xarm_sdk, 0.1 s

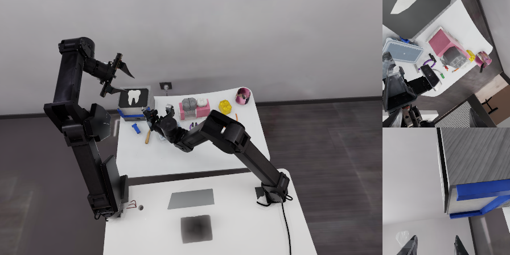R 379 183 146, 74 67 -10, -12 -2 -99, 32. L 440 218 282, 6 -63 -78, 72 -51 47, 56. Camera -115 12 931, 46 -3 -89, -10 -100 -2
right.set_servo_cartesian([378.6, 183.0, 146.1, -96.0, 3.7, -48.4])
right.set_gripper_position(309)
left.set_servo_cartesian([439.9, 217.6, 282.4, 149.1, 24.9, 40.7])
left.set_gripper_position(543)

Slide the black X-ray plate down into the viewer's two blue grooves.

right.set_servo_cartesian([378.9, 197.2, 133.8, -95.0, 5.4, -47.8])
right.set_gripper_position(311)
left.set_servo_cartesian([418.4, 210.6, 315.4, 146.8, 43.0, 50.3])
